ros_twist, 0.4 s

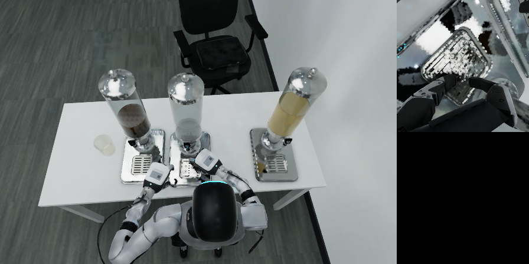R 289 61 48, 14 48 -86, 60 65 46, 18, tips 11 115 167, 7 154 174, -1 112 104, -22 117 102, -41 127 102. L 223 170 96, 19 -40 -90, 89 -31 33, 52, tips 13 101 166, 19 175 178, 17 112 102, 38 117 97, 57 126 94. Camera -125 38 1145, 48 0 -87, -1 -100 0

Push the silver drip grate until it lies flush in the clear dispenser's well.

right_twist: {linear: {x: 0.009, y: 0.011, z: -0.003}, angular: {x: 0.01, y: -0.01, z: 0.03}}
right_gripper: {position: 0.016}
right_thumb: {thumb_x: 0.000, thumb_y: 0.000, thumb_z: 0.000}
right_index: {index_x: 0.000, index_y: 0.000, index_z: 0.000}
right_middle: {middle_x: 0.000, middle_y: 0.000, middle_z: 0.000}
right_ring: {ring_x: 0.000, ring_y: 0.000, ring_z: 0.000}
right_little: {little_x: 0.000, little_y: 0.000, little_z: 0.000}
left_twist: {linear: {x: -0.001, y: 0.000, z: -0.001}, angular: {x: 0.00, y: 0.00, z: 0.00}}
left_gripper: {position: 0.060}
left_thumb: {thumb_x: 0.000, thumb_y: 0.000, thumb_z: 0.000}
left_index: {index_x: 0.000, index_y: 0.000, index_z: 0.000}
left_middle: {middle_x: 0.000, middle_y: 0.000, middle_z: 0.000}
left_ring: {ring_x: 0.000, ring_y: 0.000, ring_z: 0.000}
left_little: {little_x: 0.000, little_y: 0.000, little_z: 0.000}
